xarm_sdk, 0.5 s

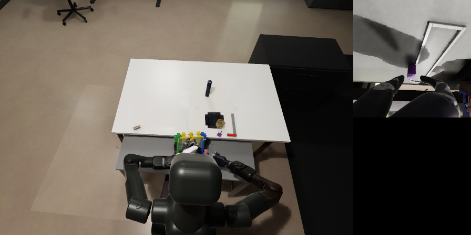R 416 -213 -46, 64 4 -77, -8 100 -2, 27, tips -10 86 173, -11 132 186, -17 88 124, -37 96 123, -56 103 119. L 462 -27 125, 100 -5 -2, -5 -99 -9, 28, tips -10 95 165, -12 149 169, 6 108 114, 22 106 114, 43 109 112. Camera -90 49 1281, 53 3 -85, 6 -100 1
right.set_servo_cartesian([416.1, -213.3, -46.4, -178.3, 39.6, -174.2])
right.set_gripper_position(222)
right.move_thumb(-10.0, 86.2, 172.7)
right.move_index(-10.6, 132.3, 186.1)
right.move_middle(-16.8, 88.4, 124.3)
right.move_ring(-36.7, 96.4, 123.3)
right.move_little(-56.1, 102.9, 119.4)
left.set_servo_cartesian([461.8, -26.7, 124.8, -101.4, -84.7, -81.6])
left.set_gripper_position(232)
left.move_thumb(-10.4, 94.8, 165.3)
left.move_index(-11.9, 149.1, 168.7)
left.move_middle(6.1, 108.5, 113.8)
left.move_ring(22.4, 106.3, 113.7)
left.move_little(42.8, 108.7, 112.5)

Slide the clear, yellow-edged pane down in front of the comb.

right.set_servo_cartesian([416.2, -213.2, -46.3, -178.3, 39.6, -174.1])
right.set_gripper_position(261)
right.move_thumb(-10.0, 87.0, 172.4)
right.move_index(-10.6, 131.5, 186.0)
left.set_servo_cartesian([452.1, -28.5, 109.2, -106.1, -83.2, -76.6])
left.set_gripper_position(0)
left.move_thumb(-10.4, 94.6, 165.4)
left.move_index(-11.9, 149.0, 168.7)
